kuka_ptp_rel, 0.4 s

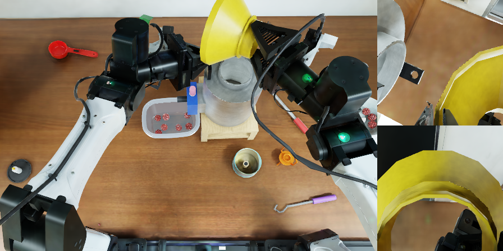R joints 14 69 59 7 -24 85, 382 -84 401, 79 61 -6, 0 -9 -100, 69. L joints -18 92 74 -5 48 -92, 398 -6 328, 37 -89 -25, 42 -8 90, 8. Camera 30 33 898, 35 1 -94, 1 -100 -1

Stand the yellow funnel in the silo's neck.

R: PTP_REL {A1 -0.07, A2 0.05, A3 0.09, A4 -0.35, A5 -0.15, A6 1.18}
R: GRIP(95.2)
L: PTP_REL {A1 -0.02, A2 -0.03, A3 0.29, A4 -0.48, A5 -0.11, A6 1.27}
L: GRIP(0.0)
